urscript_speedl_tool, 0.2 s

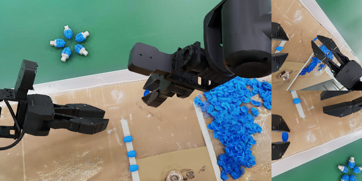R 34 707 266, -37 93 8, 14 -3 99, 23. L -83 694 194, 87 49 6, 36 -54 -76, 29. Camera 768, 0 93 36, 100 0 0

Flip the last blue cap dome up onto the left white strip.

speedl(in_tool([0.043, -0.023, -0.053, -0.08, 0.66, 0.07]), a=5) # right
rq_move(216) # right
speedl(in_tool([0.027, -0.023, -0.073, -0.19, 0.31, -0.57]), a=5) # left
rq_move(184) # left
